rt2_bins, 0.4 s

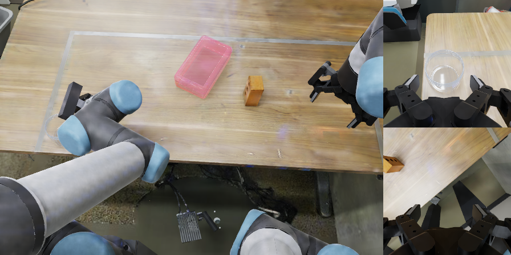R 323 -249 302, -5 1 -100, -66 -75 3, 85. L 361 397 85, 6 70 -71, 100 -8 0, 85. Camera -11 48 896, 42 0 -91, 4 -100 2

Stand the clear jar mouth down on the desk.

0 128 128 128 128 128 128 0 129 138 117 128 128 128 0
